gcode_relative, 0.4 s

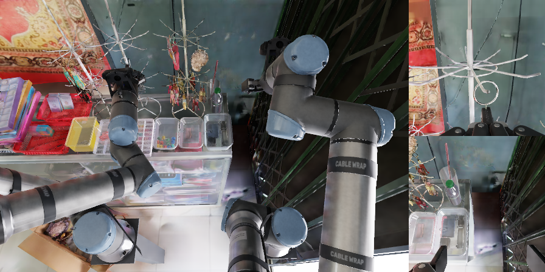R 377 -232 429, 50 0 -87, 0 -100 0, 88. L 512 222 406, 98 14 -16, 15 -99 0, 1. Camera -119 -30 985, 51 -2 -86, -3 -100 0

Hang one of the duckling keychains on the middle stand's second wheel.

T2 G91 G1 X5.3 Y1.4 Z-2.6 A0.0 B0.0 C0.0 S0.0
